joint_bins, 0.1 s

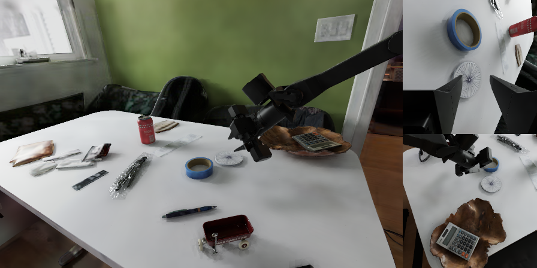R joints 17 123 89 -12 1 -68, 543 157 94, 67 17 -72, 74 -18 65, 42. Camera 156 582 378, 73 -56 -40, -62 -78 -5

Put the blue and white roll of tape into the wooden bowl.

133 136 143 119 128 158 113
